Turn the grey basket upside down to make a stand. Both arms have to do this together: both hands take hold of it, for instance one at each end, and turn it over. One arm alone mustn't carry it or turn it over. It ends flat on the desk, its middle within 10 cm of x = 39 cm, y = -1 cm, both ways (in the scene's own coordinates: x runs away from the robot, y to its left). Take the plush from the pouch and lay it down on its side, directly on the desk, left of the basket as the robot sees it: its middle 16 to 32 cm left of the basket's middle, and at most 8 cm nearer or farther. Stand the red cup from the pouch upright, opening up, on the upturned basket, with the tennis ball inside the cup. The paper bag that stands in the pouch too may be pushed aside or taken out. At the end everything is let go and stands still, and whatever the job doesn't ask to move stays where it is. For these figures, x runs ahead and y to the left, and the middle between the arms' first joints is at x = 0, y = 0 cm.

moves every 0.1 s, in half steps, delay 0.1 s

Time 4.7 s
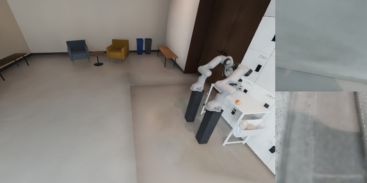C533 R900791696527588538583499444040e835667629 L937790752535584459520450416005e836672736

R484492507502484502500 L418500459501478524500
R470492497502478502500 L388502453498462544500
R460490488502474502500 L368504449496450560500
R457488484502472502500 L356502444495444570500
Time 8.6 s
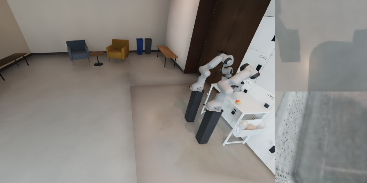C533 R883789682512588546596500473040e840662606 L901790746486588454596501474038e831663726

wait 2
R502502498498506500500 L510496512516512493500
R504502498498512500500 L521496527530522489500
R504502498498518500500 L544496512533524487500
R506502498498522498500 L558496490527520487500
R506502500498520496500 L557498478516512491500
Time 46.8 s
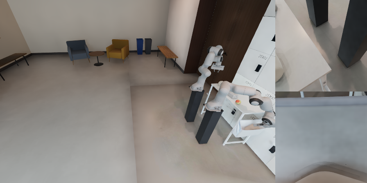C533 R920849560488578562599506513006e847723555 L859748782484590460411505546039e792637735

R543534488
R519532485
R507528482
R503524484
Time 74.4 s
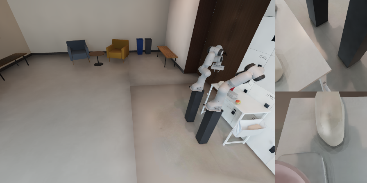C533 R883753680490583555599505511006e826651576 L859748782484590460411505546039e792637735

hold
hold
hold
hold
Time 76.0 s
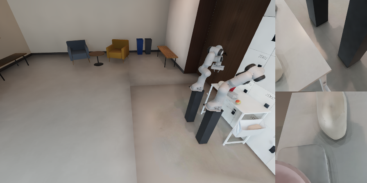C533 R883756678488584554599507511006e827652576 L859748782484590460411505546039e792637735

R510522512504500498526
R510516512504500498526
R510512512504500498517
R510510510
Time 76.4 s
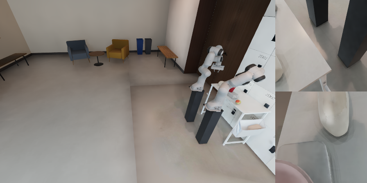C533 R882759678487584553599508511033e828653576 L859748782484590460411505546039e792637735

R510510510
R510510510
R508510510
R506506506
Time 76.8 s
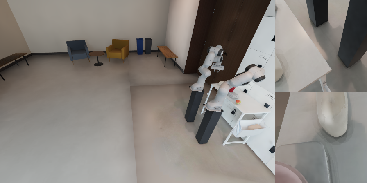C533 R883759679487584553599508511030e829654577 L859748782484590460411505546039e792637735

R500488502
R496472500
R491444476
R486422453
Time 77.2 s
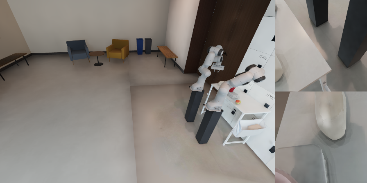C533 R884759680488583555599507511030e829654576 L859748782484590460411505546039e792637735

R474432395
R460456348492500502500
R447496316484500501500
R440522305478500503500
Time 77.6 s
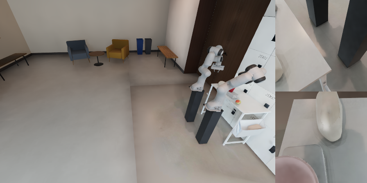C533 R884748668489582557599505511030e819651566 L859748782484590460411505546039e792637735

R436544309472500503522
R435556317470500503522e393470470
R435568323468500503535e409474484
R437576329468500505522
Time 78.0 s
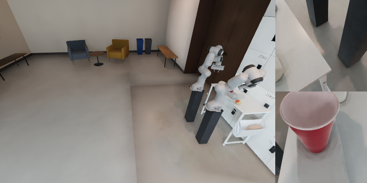C533 R880751644491586551599505509054e805648557 L859748782484590460411505546039e792637735

R442580346472500505517
R448582362474500507500
R454582392478498507500
R463578416482498505500
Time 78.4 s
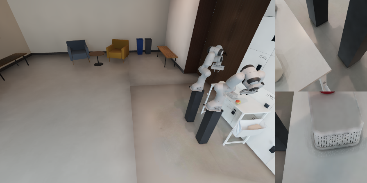C533 R876760621492591541600505507077e796647554 L859748782484590460411505546039e792637735

R470556449486498503500
R477536473488498504500
R481520487490498504500
R482514489490500502500
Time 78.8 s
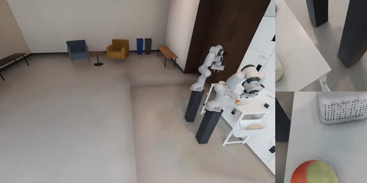C533 R873768612491592538599507508077e797646555 L859748782484590460411505546039e792637735

R482514489490500502500
R483514487492500504500
R482512489492500504500
R486508491
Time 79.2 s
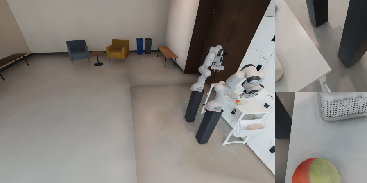C533 R872769611490593535599507508077e797645556 L859748782484590460411505546039e792637735

R492504496
hold
hold
R502496504
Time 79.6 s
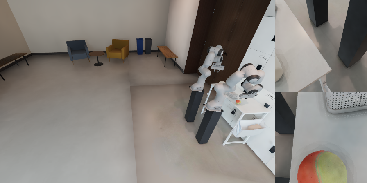C533 R871770610489594532599509508077e797644559 L859748782484590460411505546039e792637735

R502496504
R502496504
R502496504
R502496504
R502498504
hold
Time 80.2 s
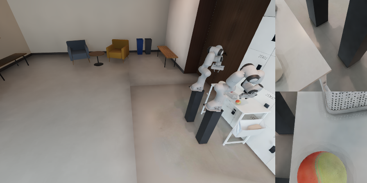C533 R871770610489594533599509508077e797644559 L859748782484590460411505546039e792637735

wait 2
R498522508
R495544514
R491568522
R489580528
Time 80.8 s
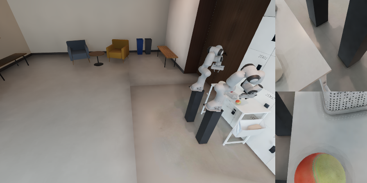C533 R871772611490594534599508507077e800645559 L859748782484590460411505546039e792637735

R487584531
R489584530
R491574526
R495566522
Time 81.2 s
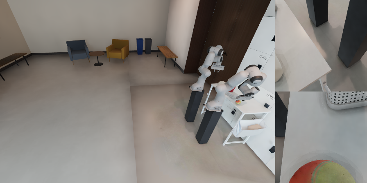C533 R869784616489593534599509507077e811649560 L859748782484590460411505546039e792637735

R499548514
R506536508
R510522502
R512514498
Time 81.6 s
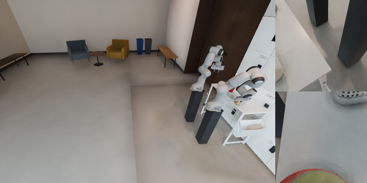C533 R867790618489593535599509508077e818652561 L859748782484590460411505546039e792637735

R512508498
R512506496
R510506498
R510506498
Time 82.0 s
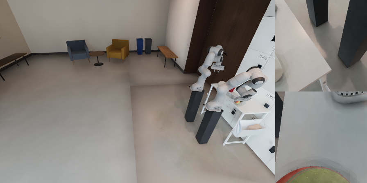C533 R867791618489593535599509507077e819653561 L859748782484590460411505546039e792637735

R508504498
R506502500
hold
hold
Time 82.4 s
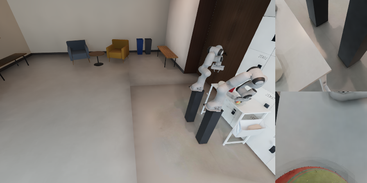C533 R868792618489594533599509508077e820653561 L859748782484590460411505546039e792637735

hold
hold
hold
hold
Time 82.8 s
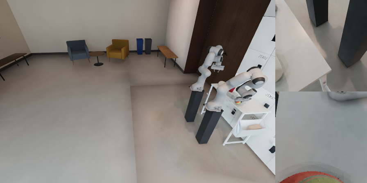C533 R869792618489594533599509508077e820654561 L859748782484590460411505546039e792637735

hold
R498500500500500500495
R498500500500500500495
R498500500500500500492
R498500500500500500492
R498500500500500500492
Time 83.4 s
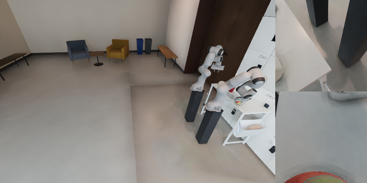C533 R869792618489594533599509508067e820654561 L859748782484590460411505546039e792637735

R498500500500500500492
R498500500500500500495
R498500500500500500495
R498500500500500500506
